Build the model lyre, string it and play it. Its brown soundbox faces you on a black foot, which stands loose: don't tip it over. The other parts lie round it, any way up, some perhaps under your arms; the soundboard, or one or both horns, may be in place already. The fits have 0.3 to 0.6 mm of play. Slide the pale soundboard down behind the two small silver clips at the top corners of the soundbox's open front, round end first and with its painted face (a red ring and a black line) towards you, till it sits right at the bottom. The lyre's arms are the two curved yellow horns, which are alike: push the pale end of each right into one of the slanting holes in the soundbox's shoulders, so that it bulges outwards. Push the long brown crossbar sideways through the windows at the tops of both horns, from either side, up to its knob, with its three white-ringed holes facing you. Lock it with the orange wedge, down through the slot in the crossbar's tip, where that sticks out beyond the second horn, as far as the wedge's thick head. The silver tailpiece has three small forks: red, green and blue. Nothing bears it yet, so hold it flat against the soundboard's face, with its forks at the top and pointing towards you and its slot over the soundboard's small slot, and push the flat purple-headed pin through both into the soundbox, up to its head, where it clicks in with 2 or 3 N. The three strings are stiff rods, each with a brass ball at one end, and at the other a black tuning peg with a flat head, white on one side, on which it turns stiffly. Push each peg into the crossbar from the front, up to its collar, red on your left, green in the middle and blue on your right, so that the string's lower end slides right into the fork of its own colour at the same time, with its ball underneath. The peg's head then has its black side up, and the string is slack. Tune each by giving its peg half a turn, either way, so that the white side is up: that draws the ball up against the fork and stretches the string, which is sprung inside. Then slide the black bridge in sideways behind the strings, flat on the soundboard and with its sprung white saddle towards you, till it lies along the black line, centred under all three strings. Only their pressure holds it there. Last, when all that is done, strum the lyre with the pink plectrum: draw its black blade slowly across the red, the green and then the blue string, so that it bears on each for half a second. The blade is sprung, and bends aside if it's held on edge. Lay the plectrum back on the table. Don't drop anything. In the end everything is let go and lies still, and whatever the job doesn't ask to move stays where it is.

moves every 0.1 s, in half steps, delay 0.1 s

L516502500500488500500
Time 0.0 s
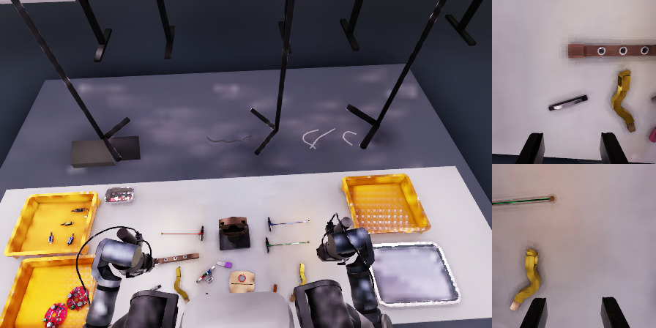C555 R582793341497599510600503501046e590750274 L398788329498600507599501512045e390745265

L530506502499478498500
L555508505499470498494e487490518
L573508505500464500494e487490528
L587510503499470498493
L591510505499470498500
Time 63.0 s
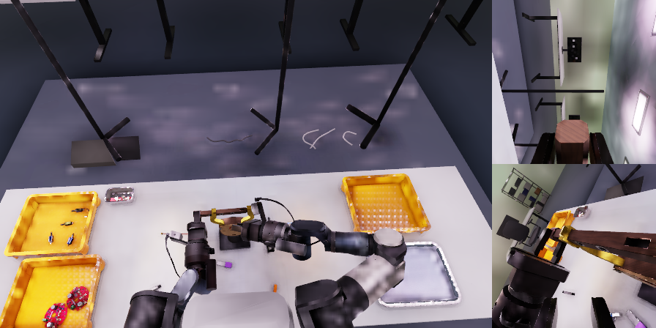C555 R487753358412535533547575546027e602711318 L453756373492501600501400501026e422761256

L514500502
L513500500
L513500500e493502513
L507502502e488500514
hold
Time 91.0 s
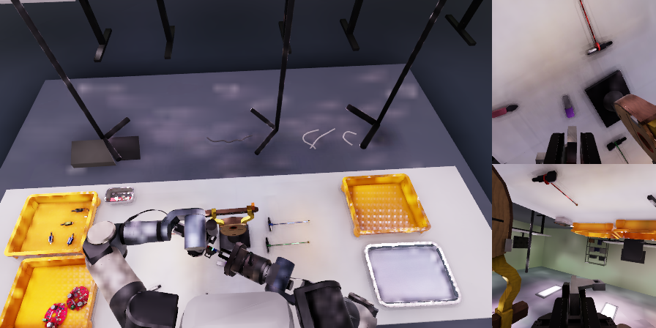C555 R473776341417532546456513411008e584754281 L456775349494599516544488589014e397709326

hold
hold
hold
L500490497
L502478496
L503464498
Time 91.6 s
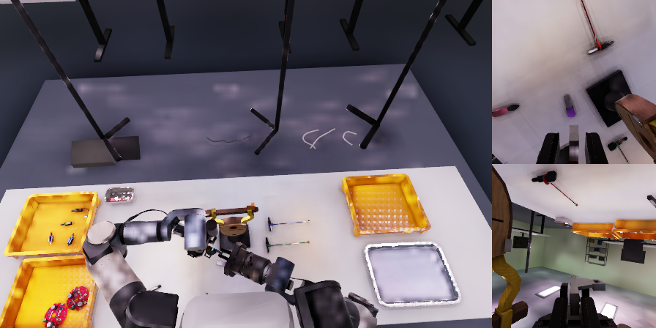C555 R473776341417532546456513411008e583754281 L456774348494599516544489589019e397708326

L503458498
L503460498e502458509
L503464498e501456507
L500478500
L500492500
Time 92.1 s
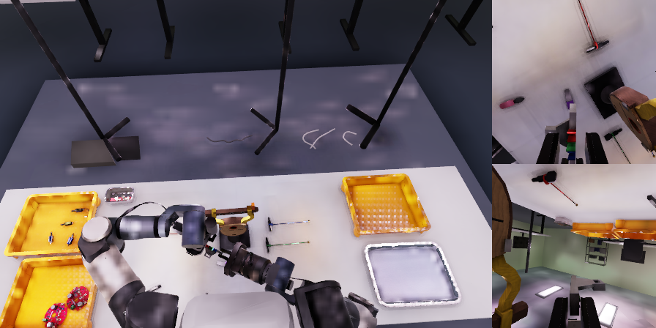C555 R473776341417532546456513411008e584754281 L457765347494599516544488589019e397701328

hold
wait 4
R504500502509498498493
R507502505519494495493
R516506510532492492493
R520506515542490489493e513494490
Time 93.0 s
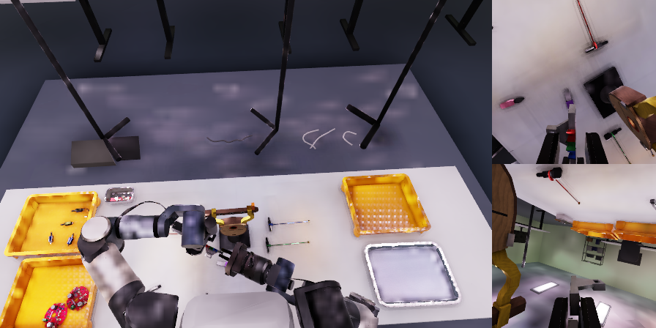C555 R474775341416529547459523412008e585753282 L457765347494599516544488589019e397700328

R529514518547488485493e517490492 Le502480503
R537518524551490487493 Le502476503
R544530529554490485493 L501502502504510499500
R544540529554488485493 L502508499507522499500
R543546532553486486493 L501514494512534498505
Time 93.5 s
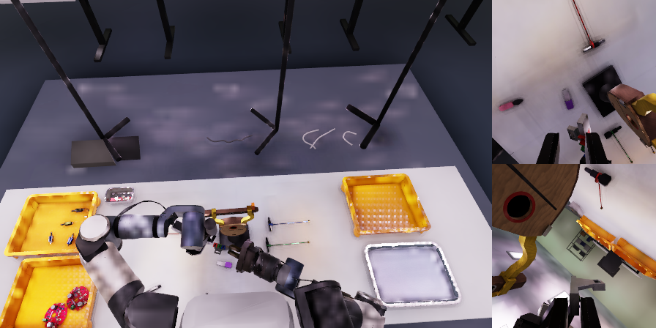C555 R482780346414516548473566430008e589751283 L457765347495598519549486586019e396698327

R542552533553488486493 L503520490513544497505
R537552534550490486493 L502528486515552496506
R530548535544490488493e485500548 L503532485517556496500
R522542534540490489493e480500555 L502538480516556498500
R519540533538490490493 L501540479516556498500
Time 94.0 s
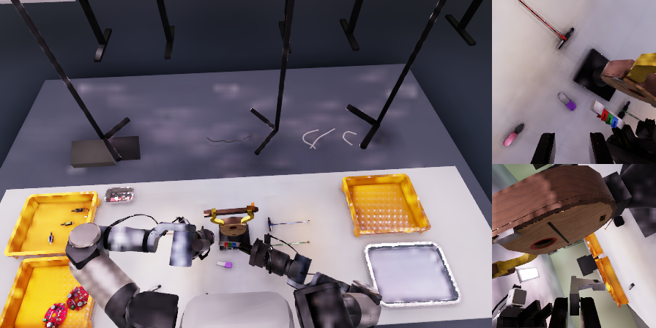C555 R492793354410505543489593466008e587751291 L458770346511594534581472551026e388700320

R513532533538490490493 L499544480516556498505
R509528534538492490493 L501548479515556496505
R503514533531494493493 L501550479515556496505
R501506533523496494493e473492550 L498552484514556499500
R498502532513496497493e480488549 L498552488514556499500
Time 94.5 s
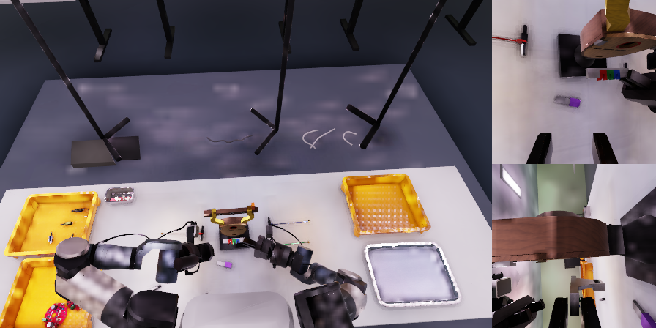C555 R494800362407500538499600497008e578753300 L460781343534586538594466495032e380701310

R498500532 L501552492515556496500e487510477
R498498520 L501552494515556496500e494510489
R499496508 L499552498517554496500
R500498503 L503548500517554496500
L505546503515554496500
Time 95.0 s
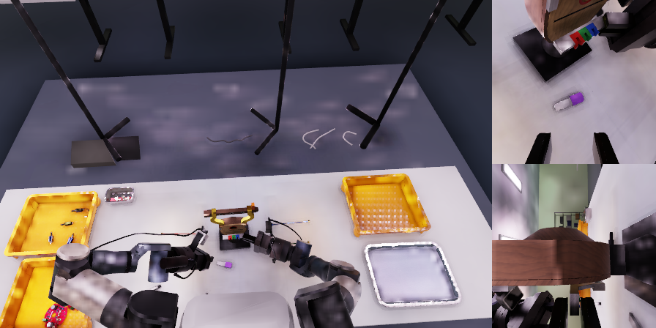C555 R494800366407500536500600500008e575751307 L462794342554579528575469442033e379703307

L505540509515550496500
L502536512516548498500
L499526508512536498500
L498516507507524499500
L498512504506522501500
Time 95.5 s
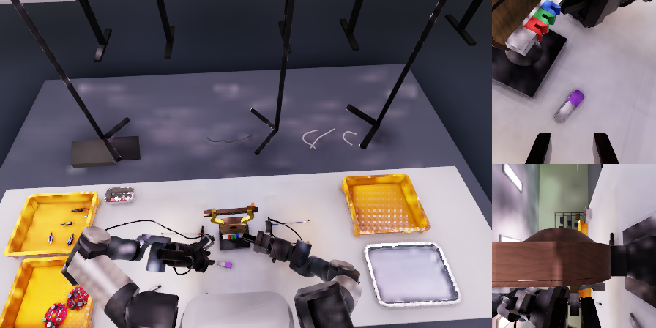C555 R494800366407499536499600500008e575751307 L464803343565575513544477413033e388703319

L498512504507522499500
L501520507512538498500
L503530508516552498500
L503530508517554499500
L504526505514550499500
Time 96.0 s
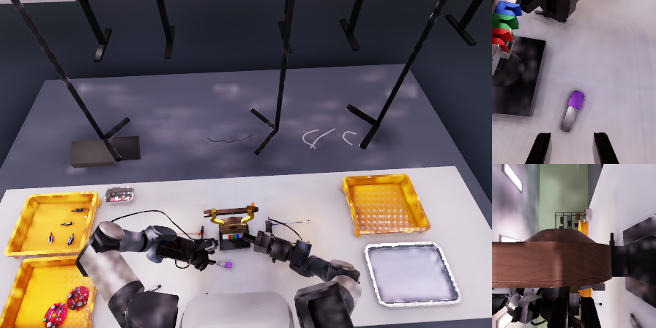C555 R494800366407499536499600500008e575751307 L466809345569572499511488401033e394707324

L501518502512540498500
L500514500508532501500e511524501
L505514496503520500500e503528495
L510518497500508500500
L502512493
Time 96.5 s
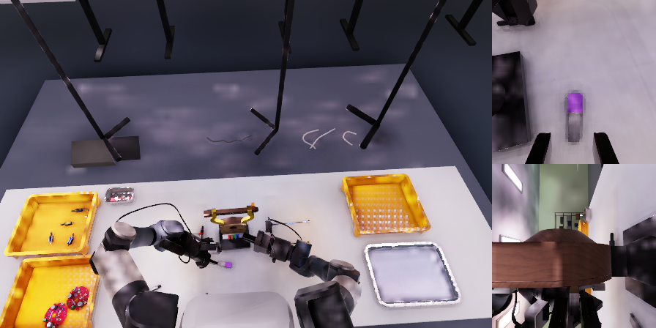C555 R494800366407499536499600500008e575751307 L469814345568572486483497402033e400715327

L495502497
L490500500
L489500499
L490498497
L490498497
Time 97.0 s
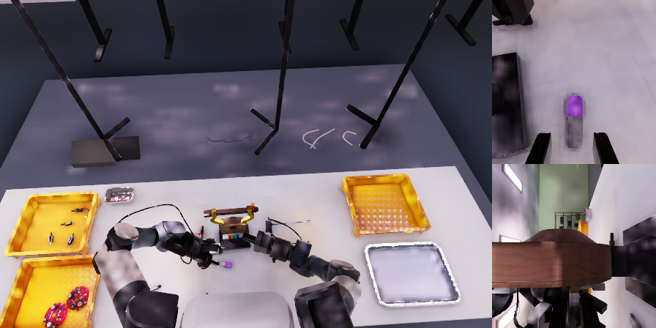C555 R494800366407499536499600500008e575751307 L470815345568572485482497402033e401716327

L494498499
hold
hold
hold
hold
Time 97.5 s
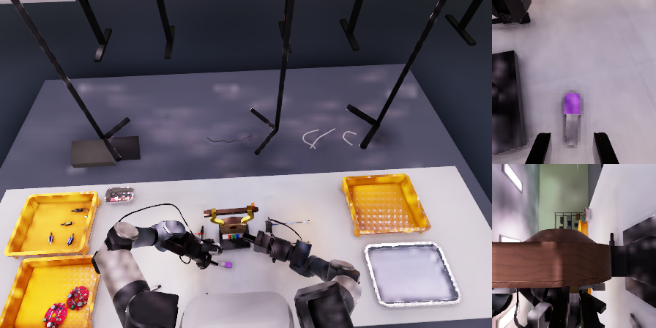C555 R494800366407499536499600500008e575751307 L469815345567572484481496402033e401716327

hold
L509512498
L519522495
L531532491502502499500
L535536493e517546489
L532532492e513544487
L527526492
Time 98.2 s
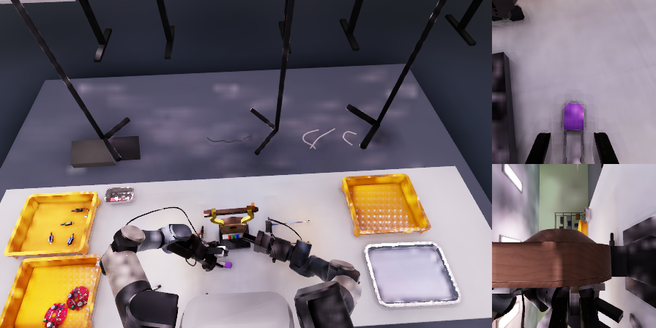C555 R494800366407499536499600500008e575751307 L475821344567573485481497402033e405722327

L518518493
L515514496
L509512498
L509508498
L504504499e497512490
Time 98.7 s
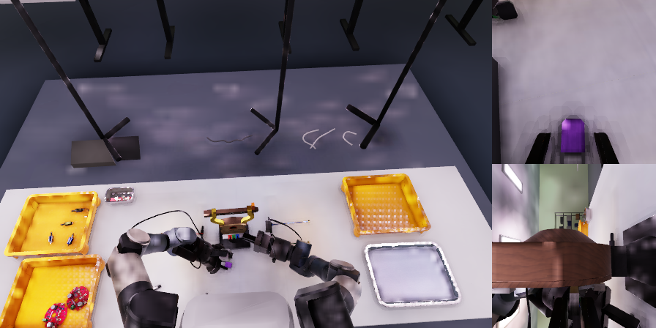C555 R494800366407499536499600500008e575751307 L479825343567572485481497402033e408727326

L504502499e495510491
L502502499500498500467
L500502500500500500467
L500500497500500500479
L500500497500500500479
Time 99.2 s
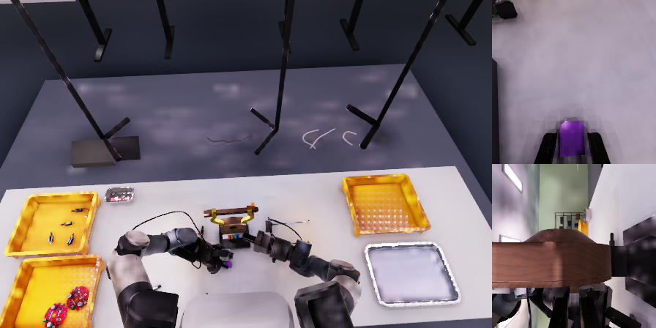C555 R494800366407499536499600500008e575751307 L479826343567573485481497402022e407728325

L500500497500500500479
hold
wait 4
L500480500
L500460500
L502462506505480496490
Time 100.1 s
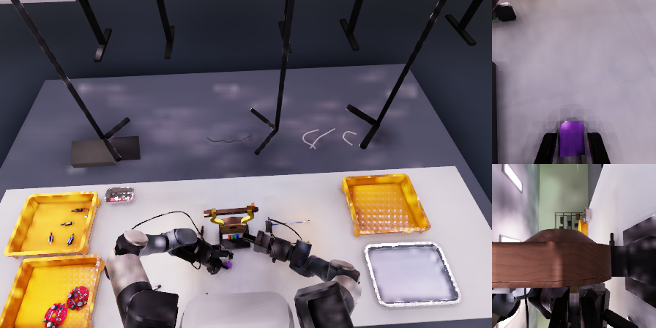C555 R494800366407499536499600500008e575751307 L479823342567572485481496402022e405727325

L505474506508460494490
L506480498505448493490
L510480500507444492490
L512480498507442492490
L512482498505440491490
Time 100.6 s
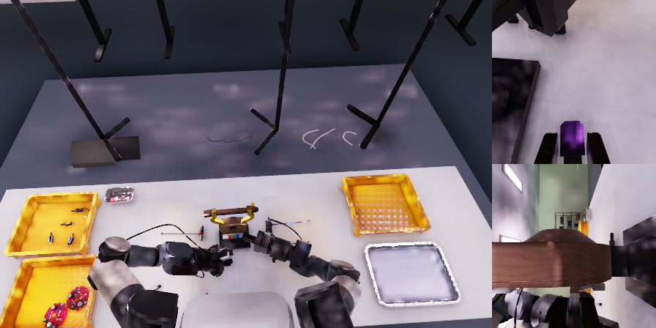C555 R494800366407499536499600500008e575751307 L481817344570569519523504403022e395725317

L514482499505442491490
L516482498507442492490e510548464
L520482499505442491490e525556470
L522484498508444491490
L517486502508442491490
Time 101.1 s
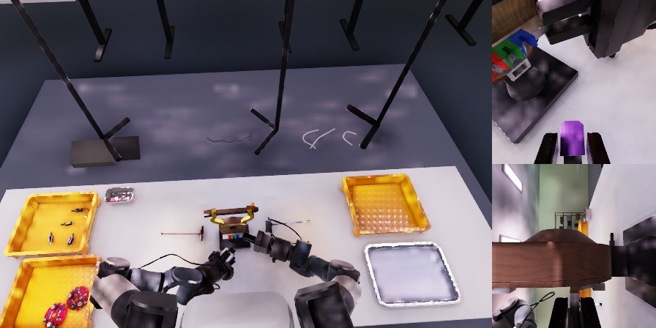C555 R494800366407499536499600500008e575751307 L484812346552562559571507430022e396739305

L518486501505442491490
L515490506505442491490
L513492507507442492490
L507496509507446492490
L507496509507450492490
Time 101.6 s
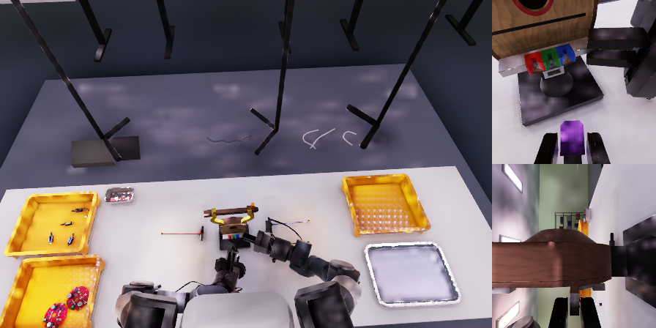C555 R494800366407499536499600500008e575751307 L487809347516554583597504478022e413756293

L500498510505460496490
L502500509502470496490
L498500517503480498490
L500500523502490499490
L498500517
